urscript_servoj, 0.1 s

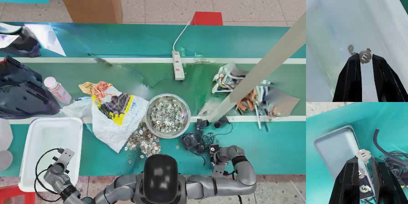R joints -31 -102 53 -8 -47 -57 22, 129 -293 75, -9 5 -99, 22 98 3, 15. L joints 44 62 57 14 -6 9 -62, 100 477 114, 45 13 -88, -41 -85 -34, 15. Camera 26 46 1149, 37 0 -93, 4 -100 2
servoj([-0.5409, -1.7840, 0.9328, -0.1362, -0.8162, -0.9886, 0.3844]) # right
rq_move(206) # right
servoj([0.7678, 1.0748, 1.0000, 0.2371, -0.0981, 0.1587, -1.0821]) # left
rq_move(206) # left

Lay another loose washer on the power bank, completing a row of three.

servoj([-0.5118, -1.8011, 0.9499, -0.0835, -0.8957, -0.9810, 0.2919]) # right
rq_move(255) # right
servoj([0.5514, 1.1224, 0.7508, 0.5518, 0.0031, 0.1056, -0.9200]) # left
rq_move(255) # left
